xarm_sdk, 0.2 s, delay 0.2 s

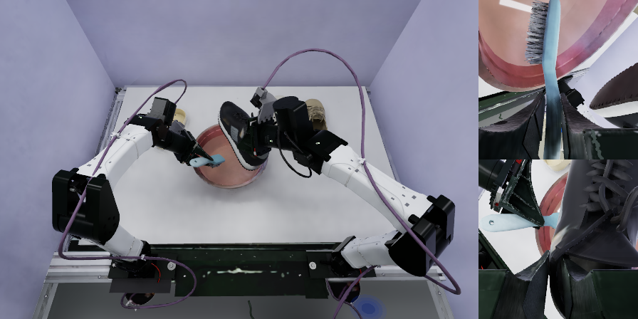R 293 1 247, 49 73 -48, 61 -68 -40, 11. L 294 111 153, 14 -63 -76, 53 -61 60, 16. Camera -111 12 849, 50 0 -86, 0 -100 0
right.set_servo_cartesian([292.8, 0.8, 247.0, -139.8, -51.4, 8.7])
right.set_gripper_position(109)
left.set_servo_cartesian([294.0, 111.2, 153.3, 142.0, 14.4, 30.1])
left.set_gripper_position(158)

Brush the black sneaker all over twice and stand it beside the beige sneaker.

right.set_servo_cartesian([293.1, 4.1, 230.7, -141.4, -50.3, 11.3])
right.set_gripper_position(0)
left.set_servo_cartesian([291.6, 110.3, 135.6, 140.5, 15.1, 27.6])
left.set_gripper_position(0)
